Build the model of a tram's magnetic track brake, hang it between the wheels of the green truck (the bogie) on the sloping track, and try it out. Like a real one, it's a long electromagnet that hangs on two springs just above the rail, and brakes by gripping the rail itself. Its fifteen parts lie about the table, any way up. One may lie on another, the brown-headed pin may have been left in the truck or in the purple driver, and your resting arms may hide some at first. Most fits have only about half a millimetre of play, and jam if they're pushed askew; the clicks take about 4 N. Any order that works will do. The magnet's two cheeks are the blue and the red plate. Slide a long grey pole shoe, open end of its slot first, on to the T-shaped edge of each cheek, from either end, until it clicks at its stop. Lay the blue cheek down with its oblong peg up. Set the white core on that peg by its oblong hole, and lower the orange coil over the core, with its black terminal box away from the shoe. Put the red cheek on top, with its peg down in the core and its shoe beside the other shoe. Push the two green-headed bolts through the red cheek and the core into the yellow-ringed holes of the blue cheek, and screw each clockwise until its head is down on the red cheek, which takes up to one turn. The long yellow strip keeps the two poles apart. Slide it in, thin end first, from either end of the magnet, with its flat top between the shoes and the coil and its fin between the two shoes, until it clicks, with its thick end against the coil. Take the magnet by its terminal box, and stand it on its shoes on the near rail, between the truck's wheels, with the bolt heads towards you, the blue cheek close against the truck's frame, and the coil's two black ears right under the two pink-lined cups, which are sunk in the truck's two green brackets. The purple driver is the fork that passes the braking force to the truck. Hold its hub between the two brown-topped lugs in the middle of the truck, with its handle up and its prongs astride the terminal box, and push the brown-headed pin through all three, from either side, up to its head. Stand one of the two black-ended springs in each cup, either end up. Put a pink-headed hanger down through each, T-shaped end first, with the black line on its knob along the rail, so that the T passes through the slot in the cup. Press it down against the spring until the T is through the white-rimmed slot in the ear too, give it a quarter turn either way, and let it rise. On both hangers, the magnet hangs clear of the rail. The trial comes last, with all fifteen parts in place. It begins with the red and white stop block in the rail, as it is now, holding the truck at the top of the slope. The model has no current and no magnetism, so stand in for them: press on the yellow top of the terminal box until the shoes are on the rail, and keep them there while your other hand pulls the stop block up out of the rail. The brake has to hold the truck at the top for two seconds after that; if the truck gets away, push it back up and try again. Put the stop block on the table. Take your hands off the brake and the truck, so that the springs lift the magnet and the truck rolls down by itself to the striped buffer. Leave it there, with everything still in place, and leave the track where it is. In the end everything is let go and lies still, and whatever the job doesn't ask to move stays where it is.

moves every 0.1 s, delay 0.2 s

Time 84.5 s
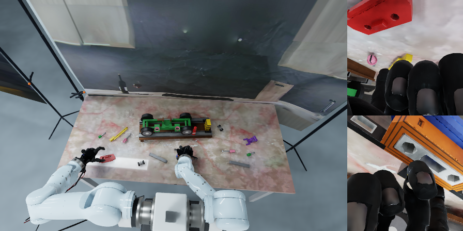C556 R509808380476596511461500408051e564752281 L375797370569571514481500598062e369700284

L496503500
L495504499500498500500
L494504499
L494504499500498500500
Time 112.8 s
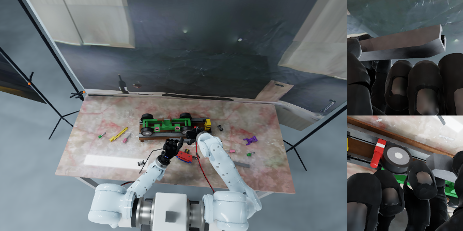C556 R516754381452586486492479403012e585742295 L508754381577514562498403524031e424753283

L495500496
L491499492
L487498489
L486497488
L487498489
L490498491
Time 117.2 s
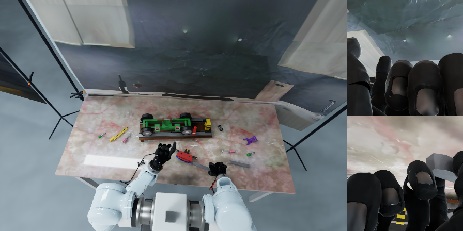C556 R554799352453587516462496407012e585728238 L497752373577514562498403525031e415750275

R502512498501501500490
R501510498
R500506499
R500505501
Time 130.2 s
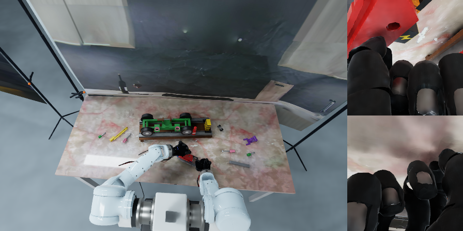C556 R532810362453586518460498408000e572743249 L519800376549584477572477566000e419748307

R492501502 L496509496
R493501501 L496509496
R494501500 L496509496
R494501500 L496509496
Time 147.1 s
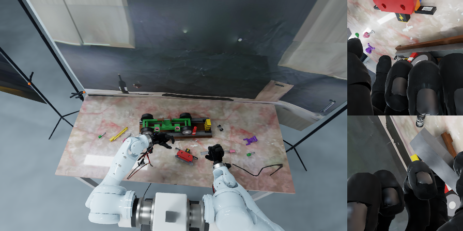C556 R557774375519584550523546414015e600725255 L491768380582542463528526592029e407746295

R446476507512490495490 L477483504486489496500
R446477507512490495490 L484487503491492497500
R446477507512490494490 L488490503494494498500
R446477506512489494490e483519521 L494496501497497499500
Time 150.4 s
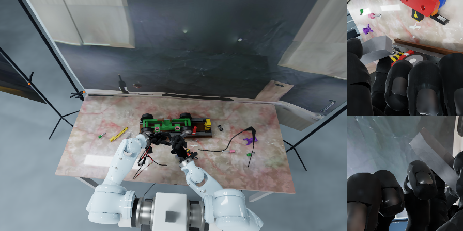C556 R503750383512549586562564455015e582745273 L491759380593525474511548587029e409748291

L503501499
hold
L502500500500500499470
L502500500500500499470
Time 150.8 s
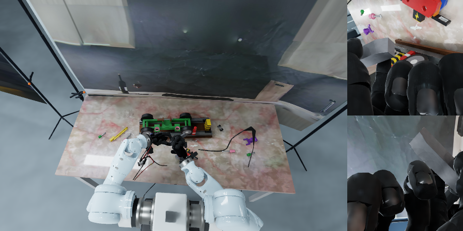C556 R503750383512549586562564455015e582745273 L492760379593525474511548587029e409748291

L501501499500500500492
L501500499499500500492
L501500499499500500492
hold
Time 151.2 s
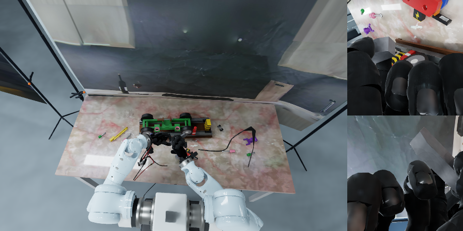C556 R503750383512549586562564455014e582745273 L492760379593525475511548587012e409748291

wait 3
R501499500500500500521
R501499500500500500521
R500499500500500500514
hold
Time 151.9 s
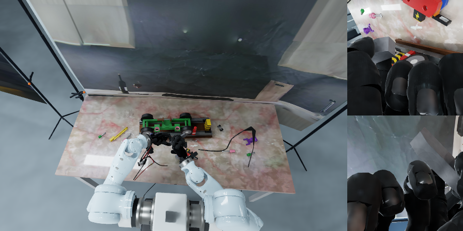C556 R503750383512549586562564455022e582745273 L492760379593525474511548587012e409748291

hold
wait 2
R500498495
R499495490
R498493485
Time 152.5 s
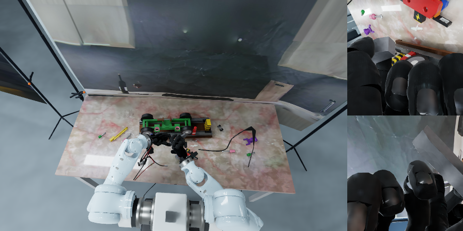C556 R503749383512549586562564455030e582745272 L492760379593525474511548587012e410748291

R498493483
R498493485
R498495488e509495501
R499496490e510495503
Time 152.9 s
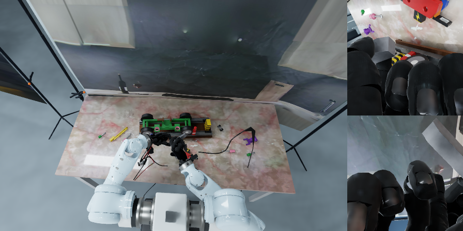C556 R503746378512549586562564455030e584744270 L492760379593525474511548587012e410748291

R498497493
R499497495
R499498494
R499497493
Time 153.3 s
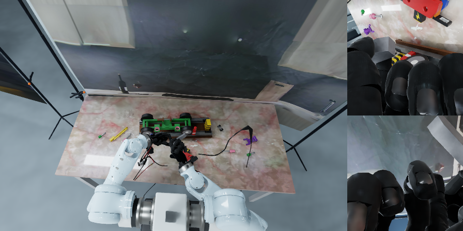C556 R502744375512549586562564455030e586742270 L492760379593525474511548587012e410748291

R499497492e507496504
R499498494e508495506
R498499497
hold
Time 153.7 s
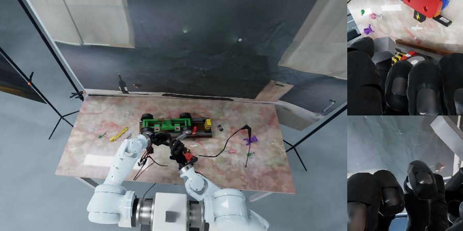C556 R502743372512549586562564454030e587742270 L492760379593525474511548587012e410748291

hold
hold
L496507502504503503492
L491514504507506506492
L485525507510509511492
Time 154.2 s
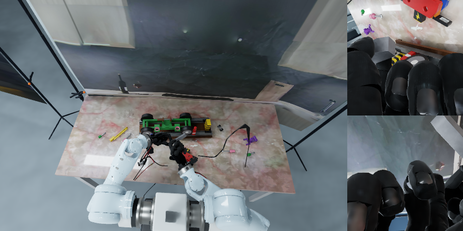C556 R502743372512549586562564455030e588741271 L492760379593526474512547587012e409748292

L481532509513512514492
L478536509515513516492
L477538510516514517492
L477539509516515517492
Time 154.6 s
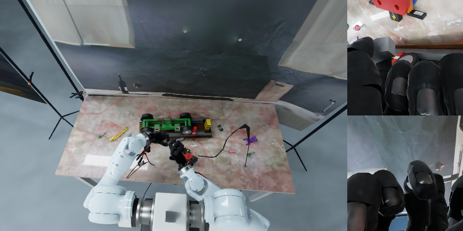C556 R502743372512549586562564455030e588741271 L486770383583545467518533593012e405745296

L476540510517515517492
L476540509516514517492
L477539508516514517492
L482537506512512513492
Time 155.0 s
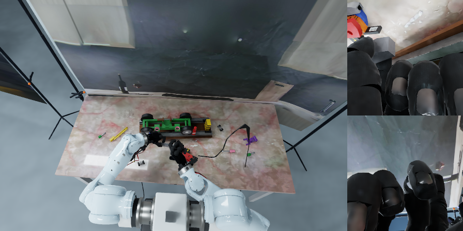C556 R502743372512549586562564455030e588741271 L477785388562572468533514594012e401741300

L486535503508508510492
L492528501503504505492
L498520498
L500511499
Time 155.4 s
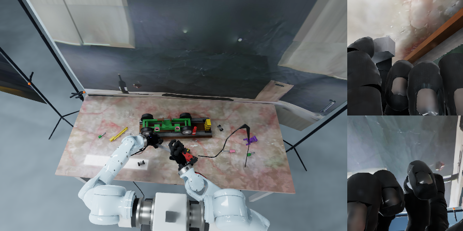C556 R502743372512549586562564455030e588741271 L470799391545586474544504590012e400740302

L500505498
L500501498
hold
hold
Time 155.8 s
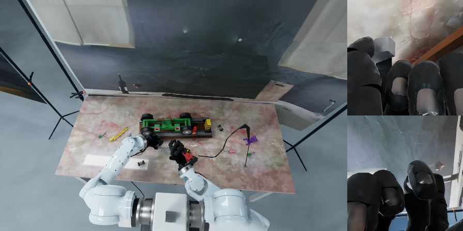C556 R502743372512549586562564455030e588741271 L470803391544586474545504589012e401740303

L500501498
L500501498
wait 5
R503507500498495497468
R506513501497491494468
R512520505497486491500
R513526505495482489500
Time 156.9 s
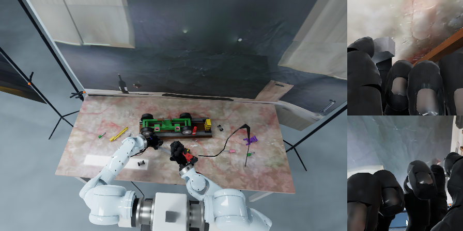C556 R502745371509551585566562456002e592739272 L470803391544586473545505589012e400740303

R518531508495480486500
R518533508494478485500
R520535509494478484500
R519534509494478485500
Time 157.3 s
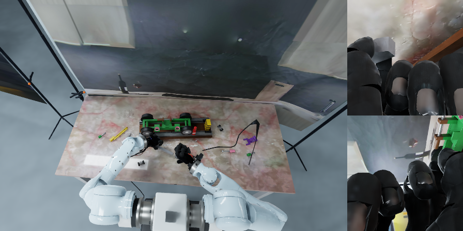C556 R506757372493559580584546473000e603728278 L470803391544586473545505589012e400740303

R519535510493478485500
R519536510493478485500
R518536510493478485500
R518536509493478485500
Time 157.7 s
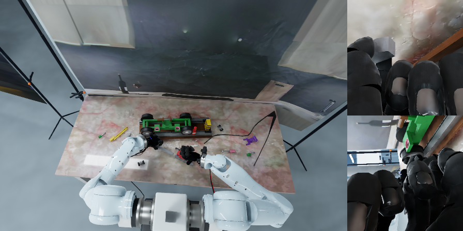C556 R512770373482569570596528498000e608722285 L470803391544586473545505589012e400740303

R517535510493478486500
R517536510493478486500
R514534509494483488500
R511532507496488491500
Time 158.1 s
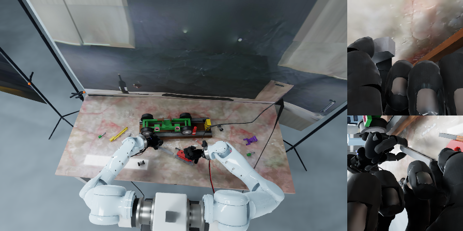C556 R519785375475580554595509530000e603724299 L470803391544586473545505589012e400740303

R505525503498494496500
R502519502
R501511500
R501505499
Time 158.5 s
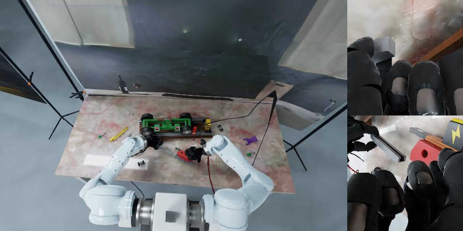C556 R523798377476586544588500547000e596726310 L470803391544586473545505589012e400740303

hold
hold
hold
hold
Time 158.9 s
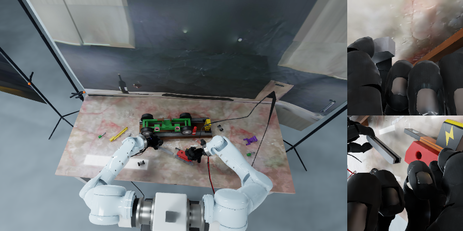C556 R523800377476586544588500547000e595727310 L470803391544586473545505589012e400740303

R499502499
R499505499
R500506499
R501507500
R501506500
R501505499
R502504499
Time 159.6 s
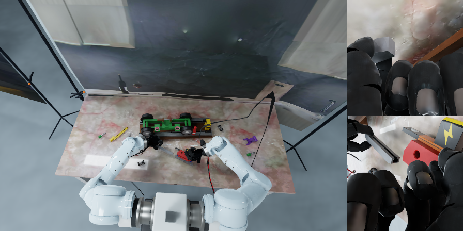C556 R523802377475586544588501548000e594728311 L470803391544586473545505589012e400740303

R502504499
R502503499
R502503499
R502503499
R502504499
R502504499
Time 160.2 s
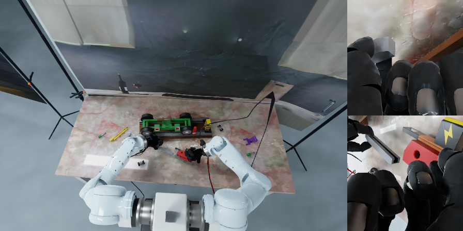C556 R523802377475586544588501548000e594728311 L470803391544586473545505589012e400740303

R502504499e502497502
R502505499e502497502
R502505499
R502505499
R503505499
R503505499
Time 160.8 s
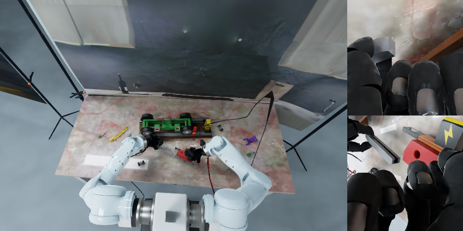C556 R522802377475586544588501548000e594727311 L470803391544586473545505589012e401740303

R502504499
R502504499
R503504499
R503504499 L503501500
R502504499 L505503499501500500492
R502504499 L506502499
R503504499 L507502498
R503504499 L508502499501499500492
R502504499 L507502499
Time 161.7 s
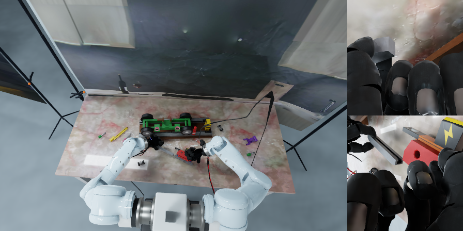C556 R522802377475586544588501548000e594727311 L471804390543586474545504589012e401741303

R502504499 L507500498
R503504499 L507499499
R503504499 L507500498
R502505499 L507500498
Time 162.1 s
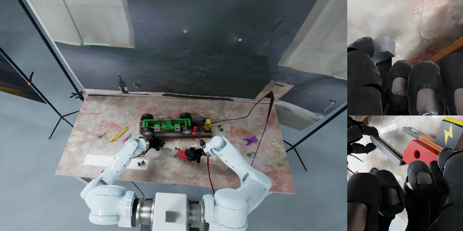C556 R522802377475586544588501548000e594727311 L473805390543587475545504589012e402742302

R502505499 L507500500
R503505499 L508500503
R503504499 L506500504
R503504499 L504500502
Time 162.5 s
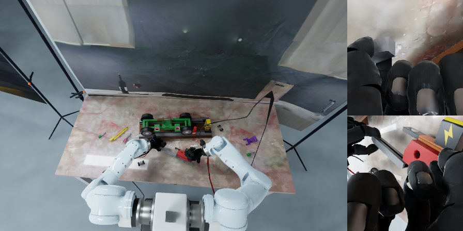C556 R522802377475586544588501548000e594727311 L476805389543586475545504589012e403742302

R502504499 L504500501
R502504499 L505500501
R503504499 L506499500
R503504498 L506499500
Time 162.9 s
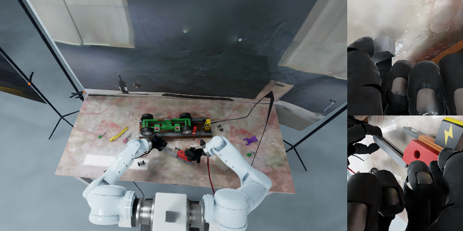C556 R522802377475586544588501548000e594727311 L477805389543587475545504589012e404742303

R502504498 L507499499
R502505498 L507499498
R503506498 L507499497
R503506498 L508499496
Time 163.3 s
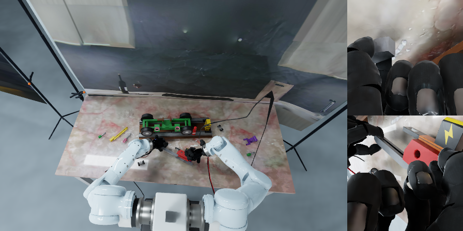C556 R522802377475586545588501548000e594727311 L479805389543587475545504589012e404743303

R503506498 L509499495
R503505498 L511499494
R503505498 L513499494
R503505498 L500500500500500500492
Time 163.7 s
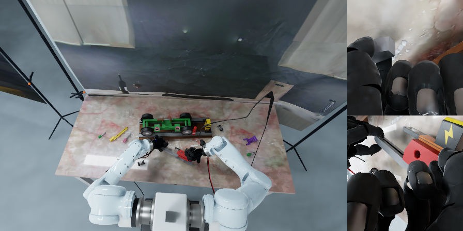C556 R522802377475586545588501548000e594727311 L479805389542587476543504590012e404743302

R502504498
R502504498 L497500502
R503504498
R503504498
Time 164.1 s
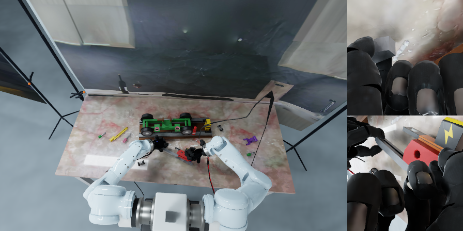C556 R522802377475586545588501548000e594727311 L479805388542587476544504590012e404743302

R502505498 L501500501
R502505498 L502499501
R503506498 L503499500
R503506498 L504499500500500499492
R503506498 L505498499
R503506498 L505498499500500498492
R503505498 L505498499
R503504498 L505498499
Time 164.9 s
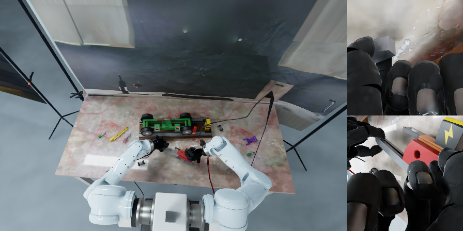C556 R522802377475586545588501548000e594727311 L480805388543587476544504590012e405743302

R503504498 L505498500
R502504498 L504498500
R502505498 L503498500
R503505498 L503498500
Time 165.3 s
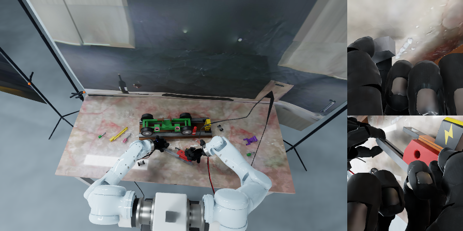C556 R522802377475586545588501548000e594727311 L481805388543587475544504590012e405743302

R503505498 L503499500
R503505498 L502499501
R503505498 L502499501
R503506498 L502499501
R503506498 L502499501
R503506498 L502499501
R503505498 L501499501
R503504498
R503504498
R503504498 L501499500500500499492
R503505498 L502499499
R503505498 L503499498
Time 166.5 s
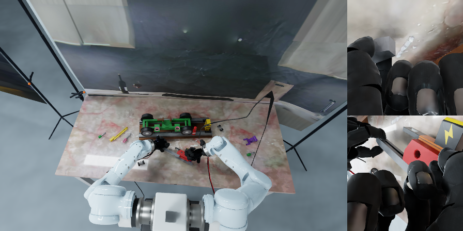C556 R522802377475586545588501548000e594727311 L481805388544586475544503590012e405744302

R503506498 L503499497
R503506498 L502499498
R503506498
R503505498
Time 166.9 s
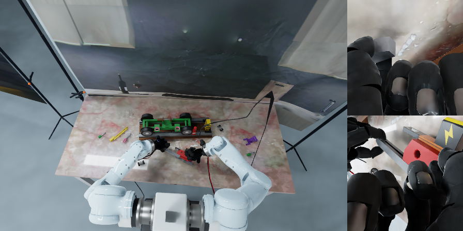C556 R522802377475586545588501548000e594727311 L482804387545586476544503590011e405744301

R503504498
R503504498
R503504498
R503504498
R503505498
R503505498
R503506498
R503506498 L504501498
R503506498 L508501496
R503506498 L513501493
R503505498 L515501492
R503504498 L517501492
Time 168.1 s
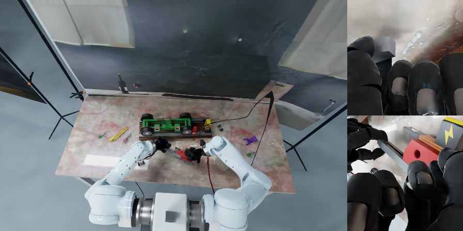C556 R522802377475586545588501548000e594727311 L484804386545586476544503590011e406744301

R503504498 L517501492
R503504498 L516500492
R503504498 L515500492
R503505498 L512500494
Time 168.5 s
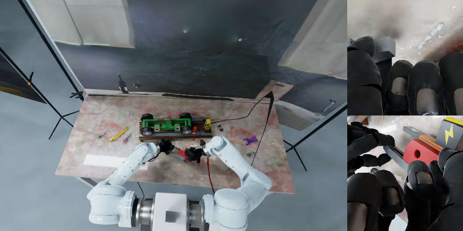C556 R522802377475586545588501548000e594727311 L491804383545586476544503590011e408746300

R503506498 L511500495
R503506498 L506500497500501500518
R503506498 L503500499500501500518
R503506498 L501500500500500500511
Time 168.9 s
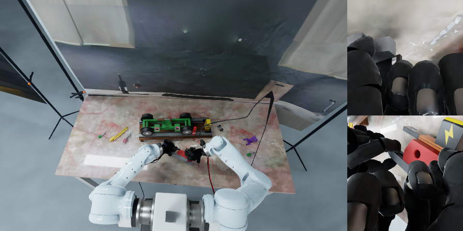C556 R522802377475586545588501548000e594727311 L495804381544586475544503590012e410747299

R503505498
R503504498
R503504498
R503504498
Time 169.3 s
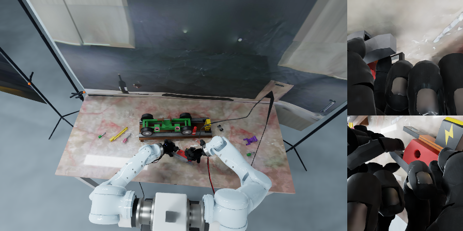C556 R522802377475586545588501548000e594727311 L496804380545586475544503590024e410747300

R503504498 L494501502
R503505498 L490501504
R503505498 L483502506
R503506498 L481501508
R503506498 L482501508
R503506498 L485501507
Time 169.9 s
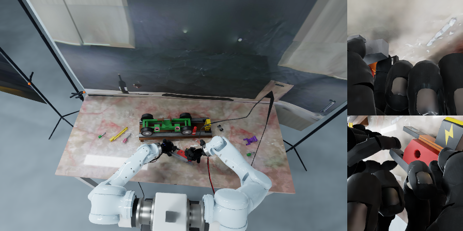C556 R522802377475586545588501548000e594727311 L492804382545586475544503590024e409746300

R503505498 L490501504500501500475
R503505498 L495501502500501500475
R503504498 L498500501
R503504498
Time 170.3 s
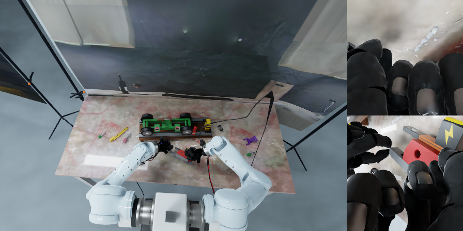C556 R522802377475586545588501548000e594727311 L488805384545586475545503589002e407745300

R503504498
R503504498 L501500499
R503505498 L504500498
R503505498 L507501496
R503506498 L509501495
R503506498 L509500495
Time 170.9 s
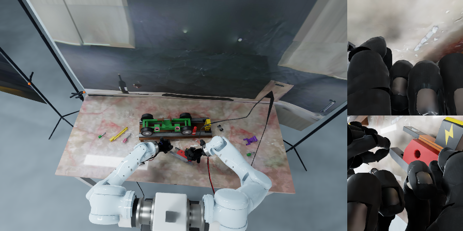C556 R522802377475586545588501548000e594727311 L488805384545586475545503589000e407745301

R503506498 L509500495
R503506498 L511500494
R503505498 L510501495
R503505498 L509501495
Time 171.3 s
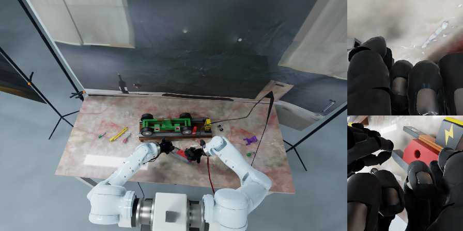C556 R522802377475586545588501548000e594727311 L491804382545586475544503590000e408746300

R503504498 L509500495
R503503498 L507500496
R503504498 L506500496
R503505498 L505501497
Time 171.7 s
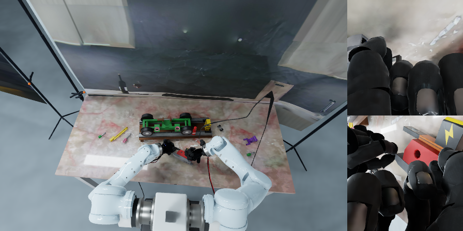C556 R522802377475586545588501548000e594727311 L495805381545586475544503590000e410746300

R503506498 L505501497
R503506498 L505501496
R503506498 L505501496
R503506498 L506500496
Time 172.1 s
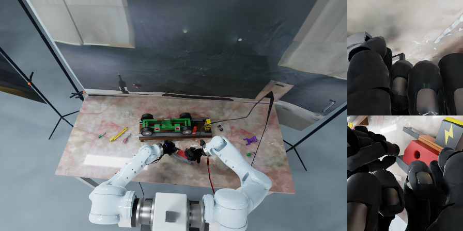C556 R522802377475586545588501548000e594727311 L496804380545586475544503590000e410747300

R503505498 L506500495
R503505498 L506501495
R503504498 L507501495
R503504498 L506501496
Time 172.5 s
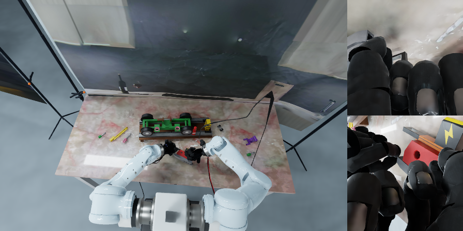C556 R522802377475586545588501548000e594727311 L497804380545586475544503590000e411747299

R503504498 L503501497
R503505499 L502501497
R503505499 L502501497
R503506498 L502500498
R503505498 L502500498
R503505499 L502501498
R503505499 L502501498
R503505498 L502500498
R503504498 L502500498
R503504499 L502500498
R503504499 L502500498
R503505498 L502500498
R503505498 L502500498
R503505499 L502500498
R503506499
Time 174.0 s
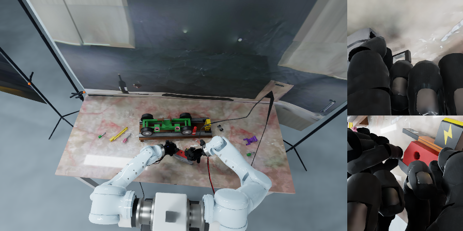C556 R522802377475586544588501548000e594727311 L498805379545586475544503590000e411747299

R503506498
R503505498 L501501499
R503504499 L502501499
R503504499 L502501499
R503504499 L501501499
R503504499 L501501499
